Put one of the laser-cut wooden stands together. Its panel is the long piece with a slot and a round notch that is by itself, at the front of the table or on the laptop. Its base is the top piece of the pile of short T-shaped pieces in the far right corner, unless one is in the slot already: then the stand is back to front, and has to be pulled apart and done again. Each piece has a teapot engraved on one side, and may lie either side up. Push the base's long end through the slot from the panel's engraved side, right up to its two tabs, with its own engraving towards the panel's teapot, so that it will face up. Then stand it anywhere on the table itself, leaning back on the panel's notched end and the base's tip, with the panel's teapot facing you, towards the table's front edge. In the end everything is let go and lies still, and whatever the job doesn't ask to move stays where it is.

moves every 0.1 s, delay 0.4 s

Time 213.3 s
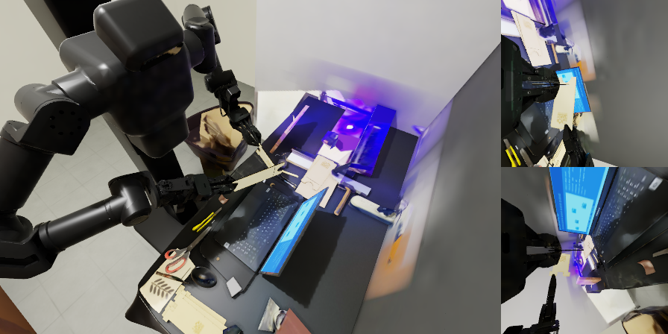C551 R491662361580541543460483590003e367615289 L511651398557533425418511443003e444579507

L502500495
L501499496
L500498498
R499499502 L500498499
R499499502 L500498499
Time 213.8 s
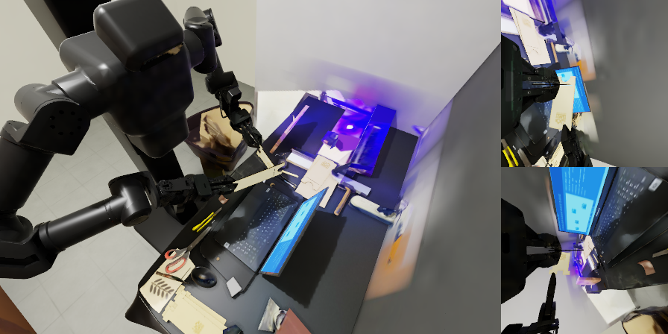C551 R491662361580541543461483590003e367615289 L512651395557533425418511443003e445581507

R499499501 L500498499
L500498499
L500498499
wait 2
L499499498
L498499498
L497499497
L497499497499501500498
L500499498499503500498
L503500499499505500498
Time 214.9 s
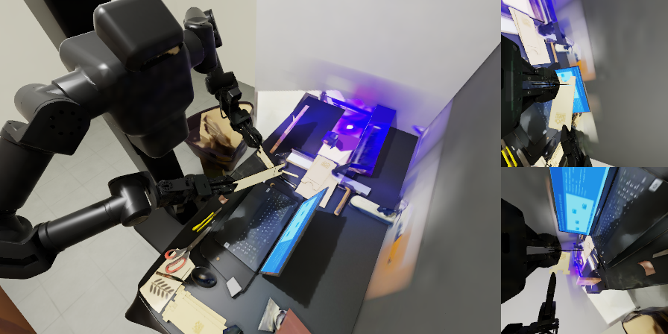C551 R491662361580541543461483590003e367615289 L512651395557533425419511443003e445581507

R501500498 L504501501499505500498
R502500498 L504501502499504500498
R501501498 L504502502499504500498
R501501498 L504502501499505500498
R501501497 L505503501498505499498
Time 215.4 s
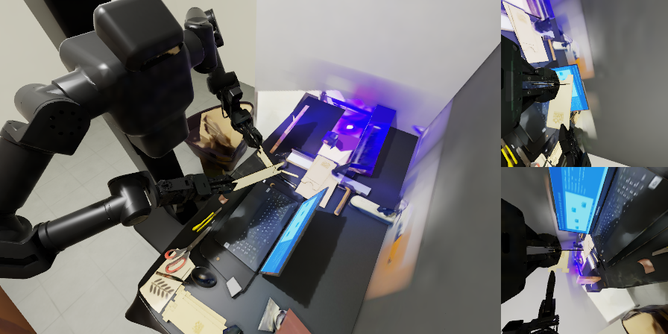C551 R490662362580541544460482590003e367615289 L512650394554532422416510446002e447581508

R501501498 L505504501498505499498
R501501498 L505504500497505499498
R501501498 L505504500497505499498
R501501497 L504503500498502499498
R501501497 L502502500
